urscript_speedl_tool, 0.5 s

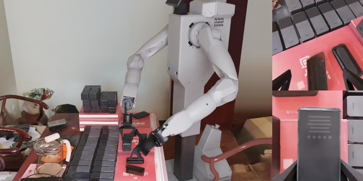R -53 884 1560, 0 90 -44, -100 0 1, 55. L -7 837 1319, -63 71 30, 42 -1 91, 78. Camera 996, 0 34 94, 100 0 0

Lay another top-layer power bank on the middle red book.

speedl(in_tool([0.001, 0.002, -0.002, 0.00, 0.00, 0.00]), a=5) # right
rq_move(213) # right
speedl(in_tool([0.000, 0.000, 0.000, 0.00, 0.00, 0.00]), a=5) # left
rq_move(29) # left
